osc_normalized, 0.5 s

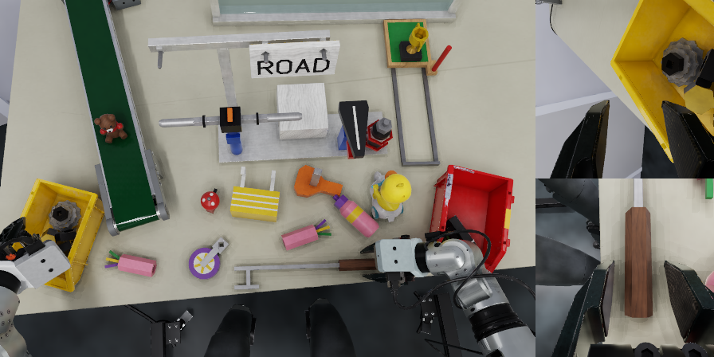R 212 -167 18, -1 71 -70, 100 2 0, 37. L 262 394 124, 80 7 -60, -57 -24 -78, 36. Camera 138 14 821, 28 0 -96, -2 -100 0

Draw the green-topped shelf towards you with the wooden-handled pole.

[-0.002, 0.053, -0.053, 0.000, 0.000, 0.000, 0.18, 0.000, 0.000, 0.000, 0.000, 0.000, 0.000, 0.10]
